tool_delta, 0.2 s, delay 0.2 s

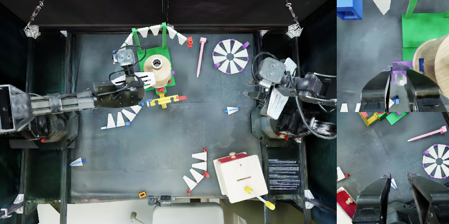R 247 557 119, -47 85 21, 40 -1 92, 24. L -118 732 202, -12 84 52, 97 0 22, 9. Camera 857, 2 100 9, 100 -2 0

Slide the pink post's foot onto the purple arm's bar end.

R500500500500500500500 L502511499500500500491
